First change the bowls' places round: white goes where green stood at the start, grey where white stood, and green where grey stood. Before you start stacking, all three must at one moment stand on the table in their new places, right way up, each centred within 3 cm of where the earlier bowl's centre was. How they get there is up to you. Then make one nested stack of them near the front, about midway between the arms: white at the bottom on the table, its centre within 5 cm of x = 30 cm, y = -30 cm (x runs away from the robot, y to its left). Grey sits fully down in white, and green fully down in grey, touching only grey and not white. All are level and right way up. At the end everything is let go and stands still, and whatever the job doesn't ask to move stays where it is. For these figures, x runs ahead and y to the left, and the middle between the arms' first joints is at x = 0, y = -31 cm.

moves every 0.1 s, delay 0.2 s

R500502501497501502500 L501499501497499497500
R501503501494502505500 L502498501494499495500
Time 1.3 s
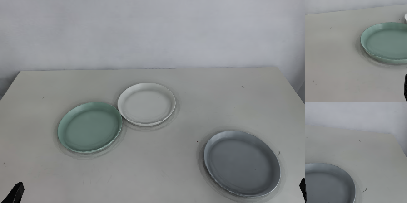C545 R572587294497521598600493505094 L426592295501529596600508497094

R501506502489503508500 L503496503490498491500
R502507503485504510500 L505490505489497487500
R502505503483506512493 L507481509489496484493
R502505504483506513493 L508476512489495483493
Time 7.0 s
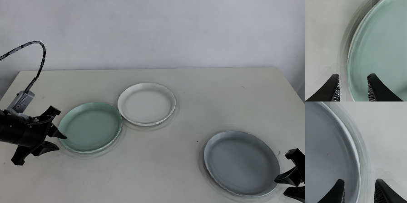C545 R566617304470588537556548433028 L437616334531588537556452568028

R496510499499499500495 L504512500499501501495
R496510498 L504512500
R496510498 L504512500
R496510498 L504512500
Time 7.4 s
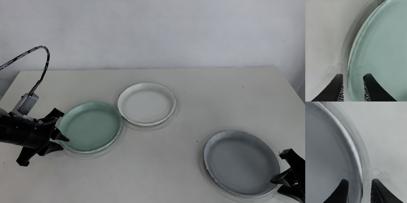C545 R565620305470588537556548433022 L438618335531588537555452568022

R496509498499500500494 L504511499498501501494
R496508498499500500494 L504510499498501501494
R497506497 L503507499
R498505495 L502505499
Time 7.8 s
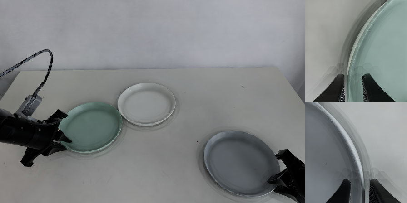C545 R565622306470588538556548433020 L439620336531588536555452568020

R498504494 L501504499
R498504494 L501504499
R498504494 L501504499
R499503496 L501503499
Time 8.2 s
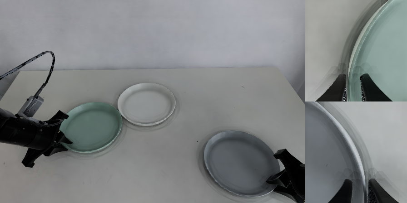C545 R564622307470588538556548432017 L439621335531588536556453569017

R499502498 L501502499
R500501499500499500484 L501502499500501500484
R500501499500499500484 L500501499500501501484
L500501499500501501495
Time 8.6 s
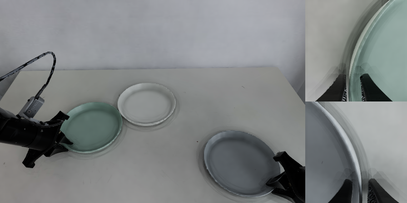C545 R564623306470588537556548432011 L439622335531589535556453569011

L500500499500501500495
L500501499500501500495
hold
hold
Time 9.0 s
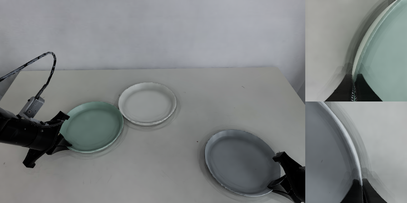C545 R564623306470588537557548433003 L440622335531588535556453569006

hold
hold
hold
R500494500 L500493499
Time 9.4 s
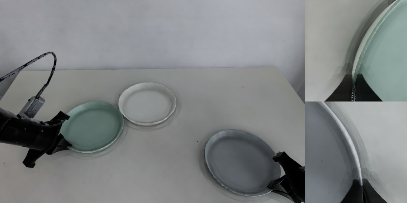C545 R564623306470588537557548433003 L440622335531588535556453568006

R500487500 L500485499
R501475503 L502473499
R502463507501501500498 L505462500501501500495
R504455515502502500498 L512456499501502499495
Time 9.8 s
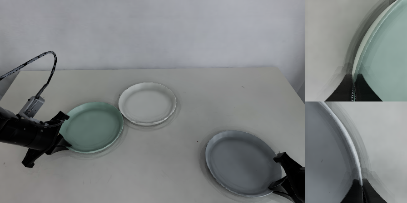C545 R564622305470588536557547432003 L439621335530589534557455568006

R506454518502503500498 L518456497501503499495
R509456524502504499498 L528463495501505499495
R511458528502505499498 L534470494501506499495
R513462535503506499498 L538479494501507499495
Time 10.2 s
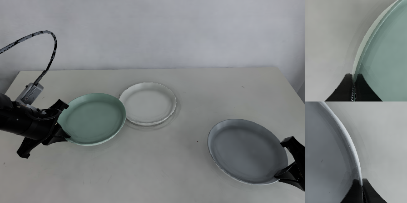C545 R564611307469589534555546431003 L443610334531589532560455566005

R514466538503507499498 L540485494501508499495
R514470540503507499498 L541488495502508499495
R515471541503508499498 L542489495502508499495
R515472543504508499498 L542490496502508499495
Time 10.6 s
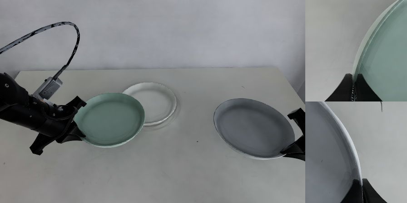C545 R567602317471589535552546428003 L455606331535590527567456559005

R515472543504508499498 L542490497502508499495
R516472544505508499498 L542492498502507499495
R516471544505508499498 L542493498502507499495
R516470544505508498498 L542493498502507498495
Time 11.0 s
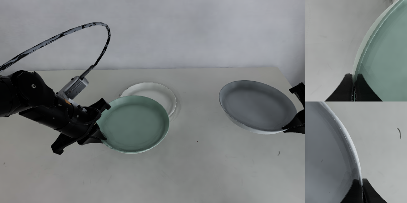C545 R571597329473589536547545424003 L469604328538590523574456550005

R516469543506508498498 L542492498502507498495
R515470540506508498498 L543492499502507498495
R513470537507507498498 L544491499503507498495
R511471531507506498498 L544492498502508499495
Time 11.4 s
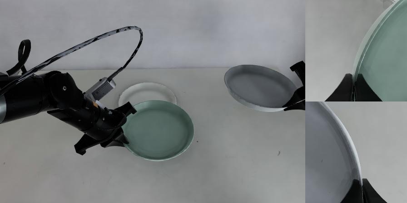C545 R575594341476590537541543420003 L482604325540590518579456542005

R510471527507505498498 L544492497502508498495
R507473518507504498498 L543493497502508498495
R505474512508503498498 L543493498503507498495
R503475508508502498498 L544493498503507498495
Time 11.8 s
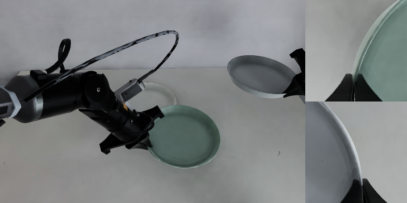C545 R578592350478590537537543417003 L495605323542590513584457532005

R503475507508501498498 L544493498503507497495
R503474507508501498498 L545494498503507497495
R503474507508501497498 L545494498503507497495
R503477505508501498498 L543498498503507497495
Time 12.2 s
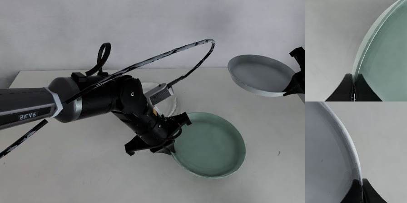C545 R578592351478590537536542417003 L509607321542590508587457523005

R502483503506501498498 L541501498503506496495
R501490503504501499498 L528497500503503496495
R501496503 L523499502503503496495
R500499503 L520498504504502495495
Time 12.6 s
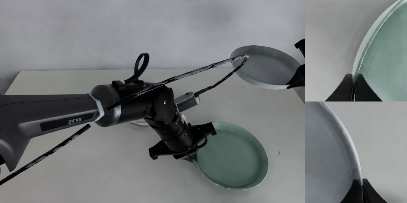C545 R579587351480589541536546419003 L521613319542591503590458515005

R500499502 L521498504504501494495
L519497504504500494496
L516493505505499494495
L513492505505499494495
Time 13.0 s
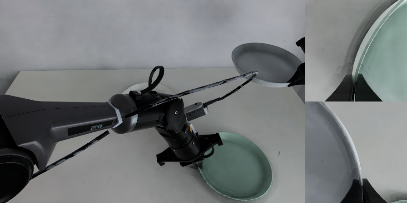C545 R579586352480588543536547419003 L524619318541591501591460511005

L511492504504499495496
L509492503503499495495
L507494503503499496496
L506496503503499497496
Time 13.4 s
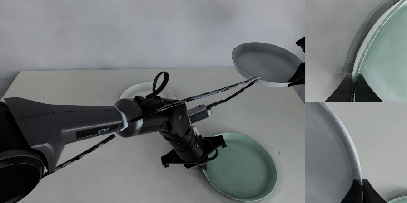C545 R579586352481588543536547419003 L527621319543590502590457510005

L505498503503499497496
L504498502502499497496
L503497502502499498496
L502496502503499499496
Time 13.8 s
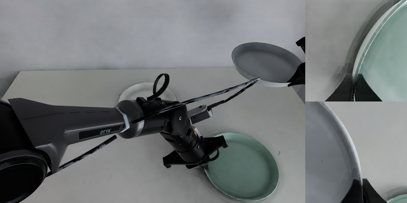C545 R579586352481588543536547419003 L528622319545589502589455510005

L501496502503499499496
L501496502503499499496
L501496502503499499496
L500496502
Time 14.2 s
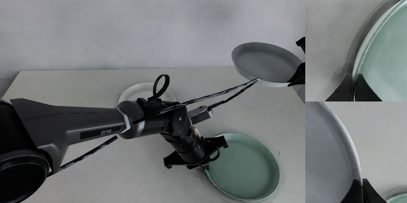C545 R579586352481588543536547420003 L529622319545589502589455511005

L500496502
L500496501
L500496501
L500495501502500499514
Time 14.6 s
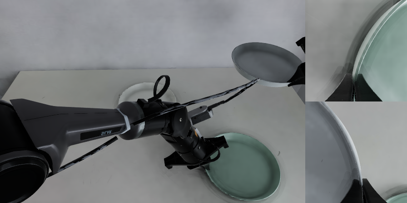C545 R579586352481588543536547420003 L529622319546589503588454511005

L500494500502500499514
L497487500502500499510
L492482499
L488471499500499500508
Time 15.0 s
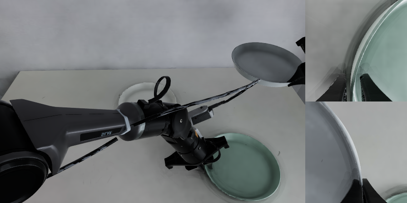C545 R579586352481588543536547420003 L529622319546589504588454510017

L486459500500499499508
L482453506500494498509
L477454511500489497506
L470465516500483497500
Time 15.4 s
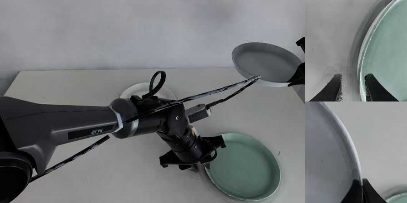C545 R579586352481588543536547420003 L525618318544590503589456509025

L465474520500479498500
L463480523500477498500
L464482526501475497500
L465482529502474496500
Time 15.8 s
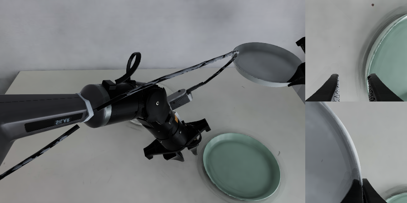C545 R579586352481588543536547420003 L515610321542590509587457523029

L465483530503474496500
L465483531503474497500
L466484532503474497500
L467484532503474497500
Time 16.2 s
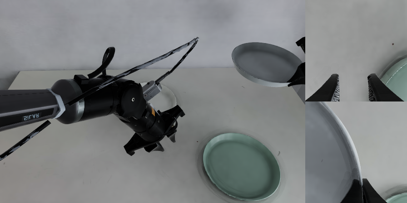C545 R579586352481588543536547420003 L503608328537591520579458545029

L467485533503474497500
L469485533503475497500
L472485531504477497500
L478485526504482497500
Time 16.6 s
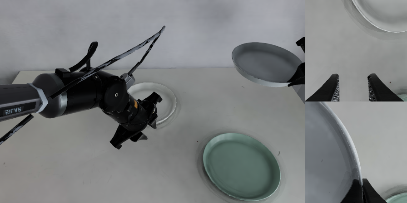C545 R579586352481588543536547420003 L493607336530591529564458565029

L483485524504485497500
L486485522504487497500
L489485521504489498500
L490486519504490498500
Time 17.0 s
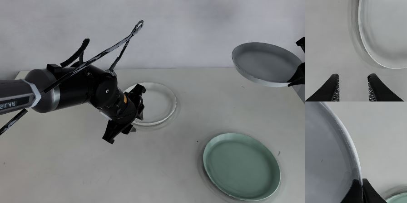C545 R579586352481588543536547420003 L485607342524591534550458576029

L493487515504493499500
L493490514503494499500
L492490514503494499500
L491490515503493499500
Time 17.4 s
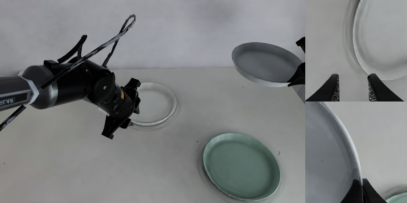C545 R579586352481588543536547420003 L483605345522590538544457579029

L491491515502493499500
L493491514502494500500
L495492511502496500500
L496492509503497500500
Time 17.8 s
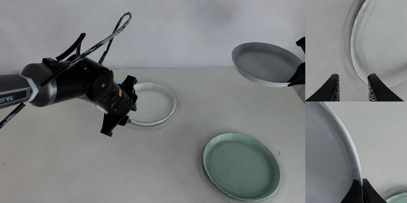C545 R579586352481588543536547420003 L482605347520590539539456581029

L497492509503498499500
L498491508503498499500
L498492508503499499500
L499492507
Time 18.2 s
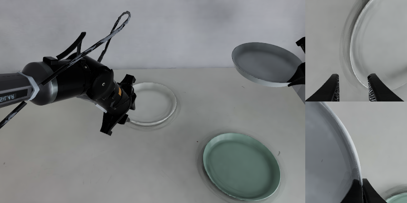C545 R579586352481588543536547420003 L481605347519590539538457582029

L499494506
L500496504
L500497502
L501498501
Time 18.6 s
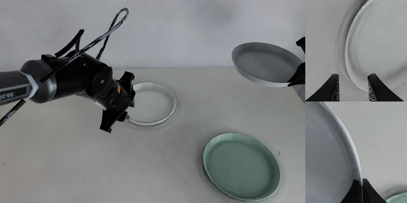C545 R579586352481588543536547420003 L480604349519589541537455582029

L501498501
L501498501
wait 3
L500506499
L500512498
L500519498
L500526498
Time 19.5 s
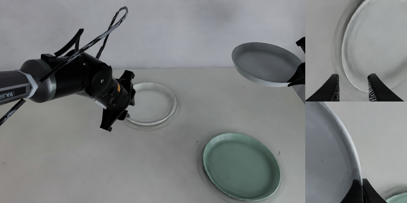C545 R579586352481588543536547420003 L481603350520589542537454581029

L500529500
L501529502
L501527503
L502524503
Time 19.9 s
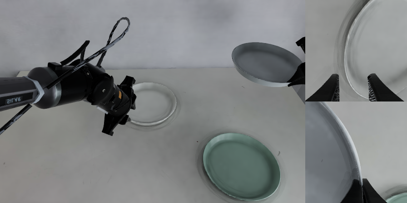C545 R579586352481588543536547420003 L481609351520588543537453580029

L502522503498499501496
L502519504
L501513503
L502509503499499500494
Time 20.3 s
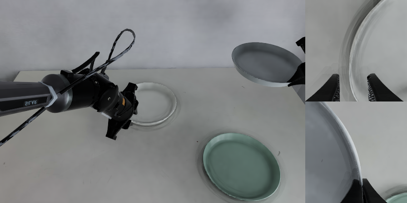C545 R579586352481588543536547420003 L482615352519589542537454581027

L502508503500499500494
L502507503
L502508503
L503507503
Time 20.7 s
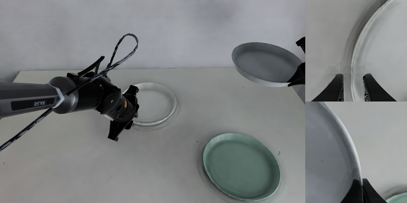C545 R579586352481588543536547420003 L482618353518589542537454581021

L503507503499500499495
L503506502499500499495
L502504501
L501503500
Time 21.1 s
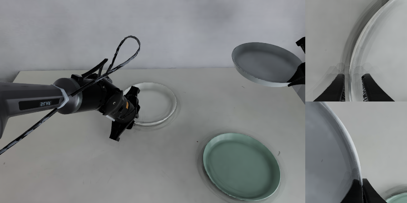C545 R579586352481588543536547420003 L483620355518589542538454580018

L501502499
L501501499
L501502498
L501502499
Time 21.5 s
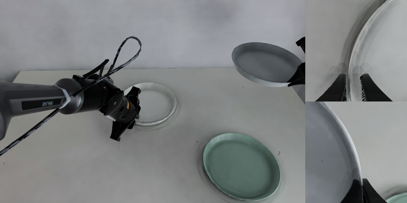C545 R579586352481588543536547420003 L483620355519589542538454580017

hold
L500501499500499500483
L500500500500500500483
L499500500500500500495
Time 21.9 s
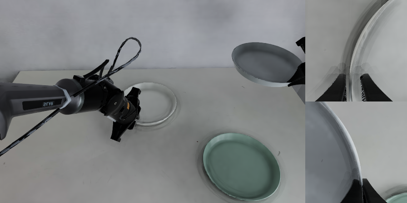C545 R579586352481588543536547420003 L483621355519589542537454581011

hold
hold
hold
hold
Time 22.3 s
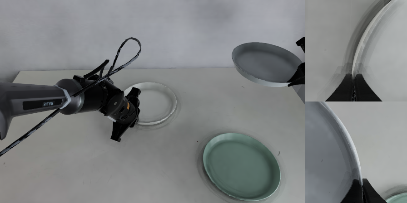C545 R579586352481588543536547420003 L483621355519589542537454581005

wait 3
L500492499
L500485499
L498474499
L497463499
L493456498
L489454496501501500496
L480461491500502500496
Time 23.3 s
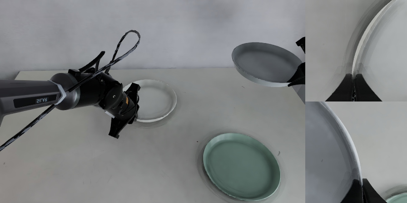C545 R579586352481588543536547420003 L483615354519589541538455581005

L475467488500504500496
L469480485500505500496
L465492482499505500496
L464501480499505501496
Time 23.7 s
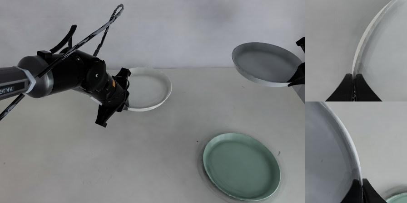C545 R579586352481588543536547420003 L477603352520589541540454579005

L465503482499505500496
L466503484500506499496
L467504484501506499496
L467506484501506499496
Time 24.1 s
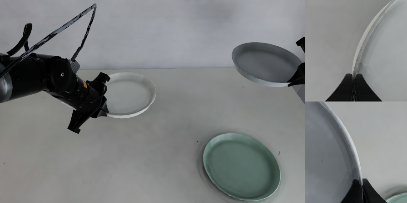C545 R579586352481588543536547420003 L464602346522590538546456577005

L468508484500505499496
L468510485500505499496
L468512484499505499496
L470517485499505498496
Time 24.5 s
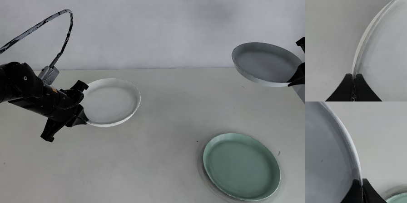C545 R579586352481588543536547420003 L452603341525589537551455573005

L473522485499504498496
L485518489498503497496
L491520492498501497496
L494521494498500497496
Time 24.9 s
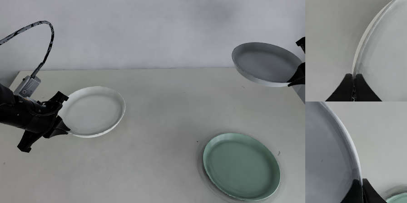C545 R579586352481588543536547420003 L441608336527589537556454569005

L495525493497500497496
L497526494496500497496
L500524495495499497496
L502522495495499496496
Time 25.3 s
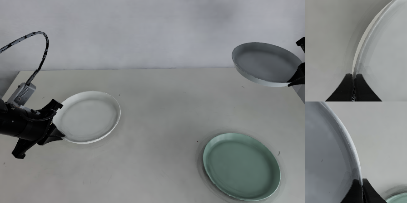C545 R579586352481588543536547420003 L438611335527588539558453567005

L503520495495499496496
L504517494495499496496
L505517494495499496496
L505517494495499495496
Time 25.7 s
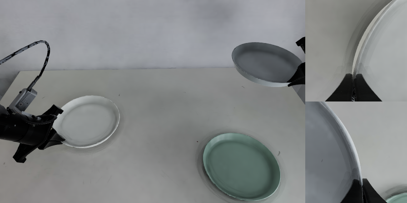C545 R579586352481588543536547420003 L437615335527588539558453566005

L505518494495499495496
L505516494495498495496
L506513494495498495496
L506510494495499495496
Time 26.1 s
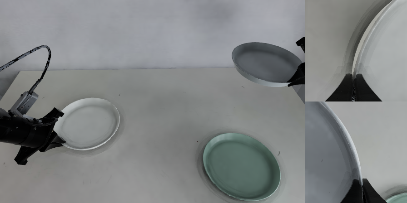C545 R579586352481588543536547420003 L437618335527588539559453566005

L507509493495499495496
L507509493495499495496
L507509493494499495496
L506508494495499496496
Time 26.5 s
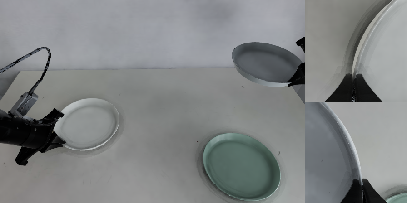C545 R579586352481588543536547420003 L436619335527588539558453566005

L505505495497500497496
L504502497
L503501498
L502500499
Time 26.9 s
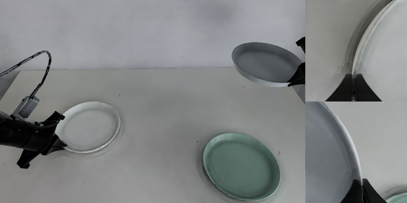C545 R579586352481588543536547420003 L437621334529588537556453569005

hold
hold
hold
R493501501500498500498 L500500500500500500514
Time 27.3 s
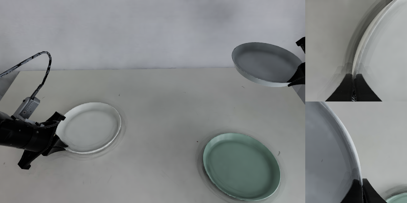C545 R579586352481588543536547420003 L438621334530588536555453569005

R485502502500496500498 L500500500500500500514
R474503504500494500498 L500500500500500500511
R467504505500492500498
R463505506500491500498
R462506507499491500498
